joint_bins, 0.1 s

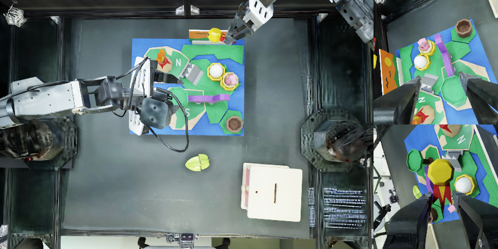R joints -56 10 -6 48 85 -26, 248 -102 262, -37 62 -69, 70 -30 -65, 24. L joints 13 -10 13 -4 39 34, 104 20 290, 11 -74 -67, -92 18 -35, 47. Camera 6 -14 861, 5 2 -100, 0 -100 -2

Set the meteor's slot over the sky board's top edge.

132 131 124 131 130 139 27 134 121 135 124 126 140 205
